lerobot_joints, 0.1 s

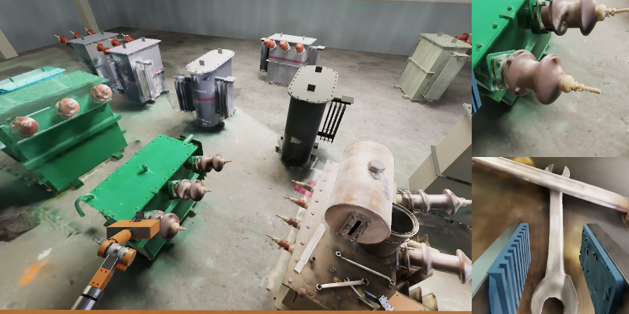R joints 77 -70 -66 -50 96 54 -115, 267 -501 23, 66 39 -64, 51 -86 -1, 28. L joints -80 -87 103 -100 14 45 -20, 522 387 164, 73 0 -69, 1 -100 0, 88. Torso joints 490. Base. Camera 59 1 969, 73 0 -68, 0 -100 0
{"right_j1.pos": 77.0, "right_j2.pos": -70.2, "right_j3.pos": -66.1, "right_j4.pos": -49.6, "right_j5.pos": 95.8, "right_j6.pos": 54.1, "right_j7.pos": -115.3, "right_grip.pos": 32, "left_j1.pos": -80.5, "left_j2.pos": -87.3, "left_j3.pos": 103.3, "left_j4.pos": -100.2, "left_j5.pos": 13.7, "left_j6.pos": 45.4, "left_j7.pos": -20.1, "left_grip.pos": 100, "t1.pos": 490.0, "forward.pos": 0.0, "left.pos": 0.0, "turn_left.pos": 0.0}

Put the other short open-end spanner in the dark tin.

{"right_j1.pos": 77.6, "right_j2.pos": -70.3, "right_j3.pos": -66.1, "right_j4.pos": -48.6, "right_j5.pos": 95.8, "right_j6.pos": 54.0, "right_j7.pos": -115.9, "right_grip.pos": 31, "left_j1.pos": -80.5, "left_j2.pos": -87.3, "left_j3.pos": 103.3, "left_j4.pos": -100.2, "left_j5.pos": 13.7, "left_j6.pos": 45.4, "left_j7.pos": -20.1, "left_grip.pos": 100, "t1.pos": 490.0, "forward.pos": 0.0, "left.pos": 0.0, "turn_left.pos": 0.0}
